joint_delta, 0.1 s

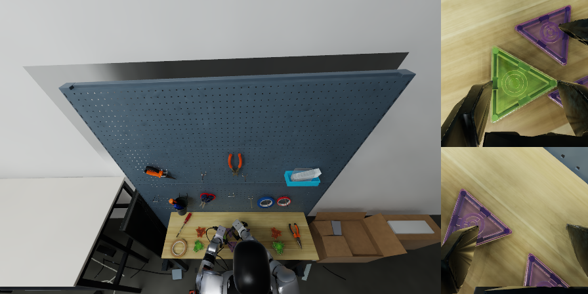R joints -53 7 26 75 0 7 2, 335 21 26, 58 38 -72, 67 -73 15, 82. L joints -18 18 -12 12 -14 45 -8, 266 118 32, 46 -24 -85, -37 -93 6, 59. Camera -51 79 1237, 69 5 -73, 3 -100 -4

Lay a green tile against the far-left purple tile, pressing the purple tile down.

R509495500493500500500500 L478504477545510465469494
